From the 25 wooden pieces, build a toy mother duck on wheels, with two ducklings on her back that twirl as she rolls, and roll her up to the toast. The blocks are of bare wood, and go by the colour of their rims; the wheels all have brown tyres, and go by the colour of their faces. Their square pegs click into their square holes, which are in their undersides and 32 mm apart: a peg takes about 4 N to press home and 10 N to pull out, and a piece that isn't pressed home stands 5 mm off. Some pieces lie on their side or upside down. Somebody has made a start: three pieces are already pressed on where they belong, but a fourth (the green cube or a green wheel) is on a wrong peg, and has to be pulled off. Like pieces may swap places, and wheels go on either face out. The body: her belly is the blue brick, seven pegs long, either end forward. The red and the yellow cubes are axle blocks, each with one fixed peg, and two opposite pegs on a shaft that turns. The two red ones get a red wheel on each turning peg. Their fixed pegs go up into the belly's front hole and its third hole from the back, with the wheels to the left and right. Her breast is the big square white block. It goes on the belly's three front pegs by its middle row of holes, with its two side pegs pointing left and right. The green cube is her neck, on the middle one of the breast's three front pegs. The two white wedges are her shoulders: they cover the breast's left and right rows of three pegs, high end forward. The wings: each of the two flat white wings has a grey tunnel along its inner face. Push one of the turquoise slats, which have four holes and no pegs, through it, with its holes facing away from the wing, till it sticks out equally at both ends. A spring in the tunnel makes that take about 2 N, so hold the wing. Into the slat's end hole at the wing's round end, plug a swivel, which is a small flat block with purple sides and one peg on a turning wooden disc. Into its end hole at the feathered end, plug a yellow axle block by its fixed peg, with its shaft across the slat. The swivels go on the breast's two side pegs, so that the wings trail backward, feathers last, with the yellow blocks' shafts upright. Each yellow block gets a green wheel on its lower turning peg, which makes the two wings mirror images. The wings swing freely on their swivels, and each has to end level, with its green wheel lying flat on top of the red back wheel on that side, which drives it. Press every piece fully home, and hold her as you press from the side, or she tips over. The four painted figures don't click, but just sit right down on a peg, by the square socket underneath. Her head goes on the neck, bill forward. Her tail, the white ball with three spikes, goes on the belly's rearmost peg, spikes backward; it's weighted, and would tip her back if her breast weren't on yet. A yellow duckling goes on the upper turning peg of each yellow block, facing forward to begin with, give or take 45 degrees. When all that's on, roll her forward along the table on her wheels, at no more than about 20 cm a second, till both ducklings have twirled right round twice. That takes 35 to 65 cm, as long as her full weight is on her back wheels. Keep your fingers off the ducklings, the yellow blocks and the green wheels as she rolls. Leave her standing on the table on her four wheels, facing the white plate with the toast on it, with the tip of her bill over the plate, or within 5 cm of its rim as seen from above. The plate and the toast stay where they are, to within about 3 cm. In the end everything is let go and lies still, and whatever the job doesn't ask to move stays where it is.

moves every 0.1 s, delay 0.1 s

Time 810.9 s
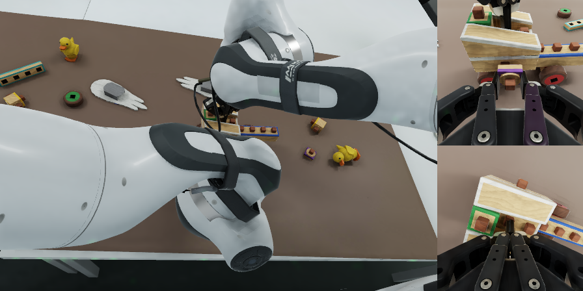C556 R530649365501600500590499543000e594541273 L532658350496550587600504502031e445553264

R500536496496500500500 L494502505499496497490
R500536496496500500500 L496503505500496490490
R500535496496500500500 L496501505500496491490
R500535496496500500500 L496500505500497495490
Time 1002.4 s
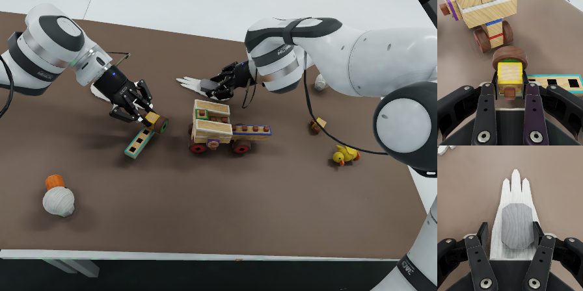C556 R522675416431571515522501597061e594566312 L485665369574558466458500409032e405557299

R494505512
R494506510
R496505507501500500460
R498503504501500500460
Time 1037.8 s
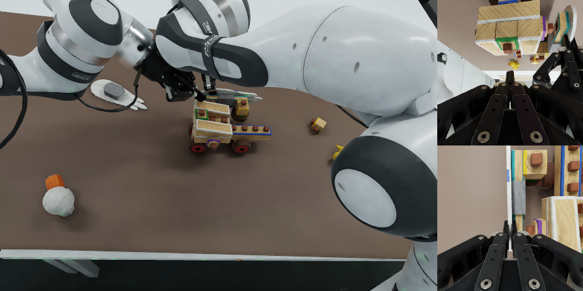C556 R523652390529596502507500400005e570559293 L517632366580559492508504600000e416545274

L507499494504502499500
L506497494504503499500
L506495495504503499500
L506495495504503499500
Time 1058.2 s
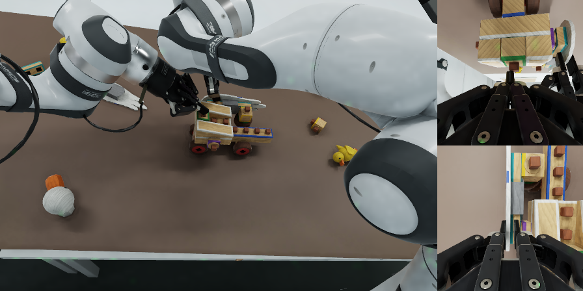C556 R526650385530595498507496400013e572557290 L519640363580559491511501599000e417546276

R500502503
R500502502
R501502502
R501502502
hold
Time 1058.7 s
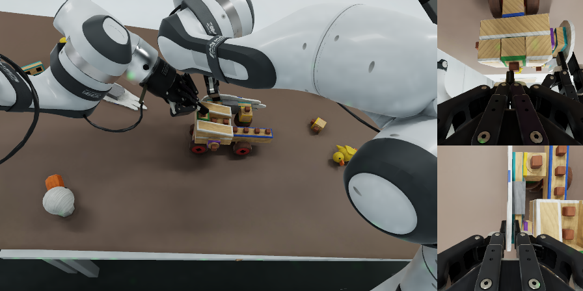C556 R526651385530595498507496400013e572557291 L519640363580560491511501599000e417546276

hold
hold
hold
hold
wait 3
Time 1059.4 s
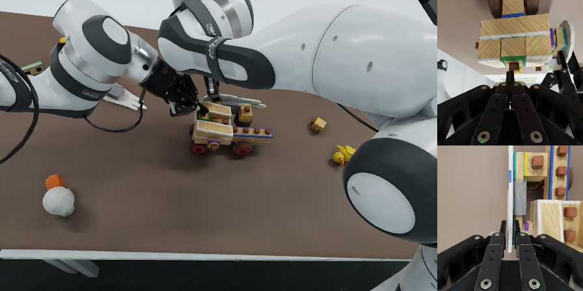C556 R526651385530595499507496400013e572557291 L519640363580560491511501599000e417546276

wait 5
R498495500 L499497499
R497491500 L500494499
R495480500 L500485499
R494470498 L500477499
R505465498498498500534 L501472499
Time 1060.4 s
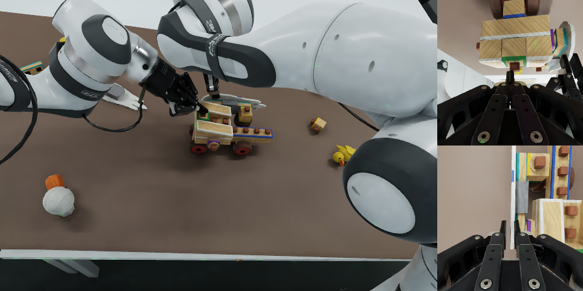C556 R525647387530595500508497400013e573557291 L518639362579561491510501599000e417545275

R516463498497497502534 L502469499
R542472499494494505540 L502475499
R565480498491491507538 L503481498
R581489495487487512526 L503487499
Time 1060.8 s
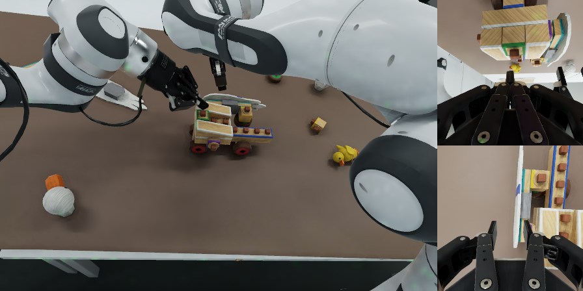C556 R533639391529596499515495401052e577555291 L518634363579561493509500600000e416544272

R586495490484485517513 L503490499
R584499487482481523500 L503490499
R580500487482478527500 L503490499
R576500488483476529500 L503490500
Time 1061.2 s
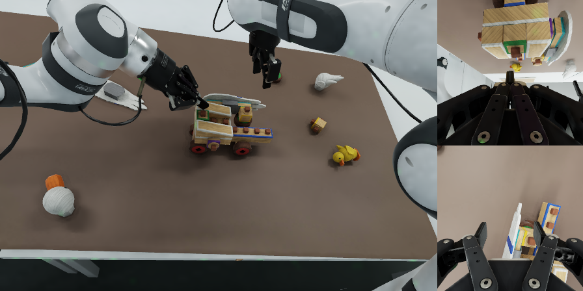C556 R562638394516598487536482408065e588550291 L518634362579561492510501599000e416544272

R573500489484476531500 L503491502
R569504490485477530500 L503493502
R565508492487478530500 L502496502
R556525498489481527500 L502499502
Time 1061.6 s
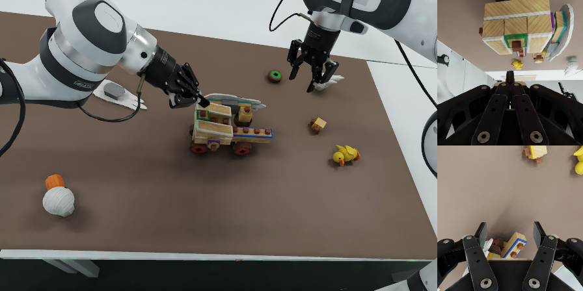C556 R590638392494596473563483424065e598551295 L518632362579560491511501599000e416544271

R549540503491484524500
R543555507493487521500
R539563508494489519500
R532558507495491517500
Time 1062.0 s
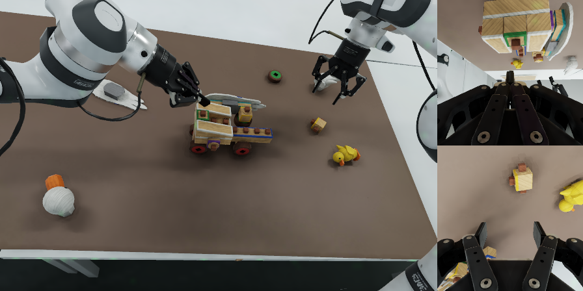C556 R609653393481592464577492437065e605557304 L518631362580560491511501599000e416544271

R526549508496493516500
R511531507497496512500
R499517505498498510500
R487509501499500507500
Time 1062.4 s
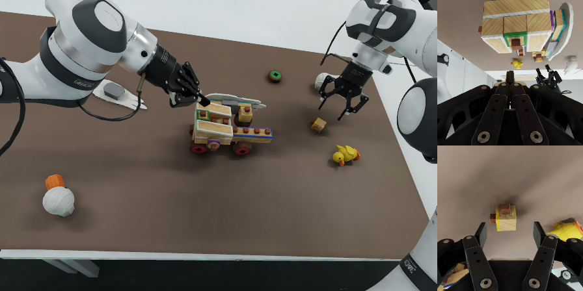C556 R620668394476588460582496443065e608565312 L518631362580560491511501599000e416544271

R481506497499501506500
R480505496499502506500
R482506495500502506500
R484505495500503505500
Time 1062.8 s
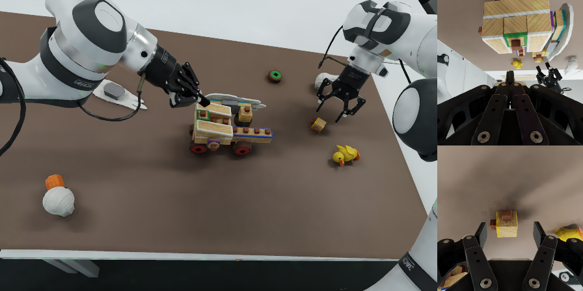C556 R618669394476588459583497445065e609566314 L518632362580560491511501599000e416544272

R485504496500503505500
R486502498500503505500
R486501499501503505500
R486501499501503505500
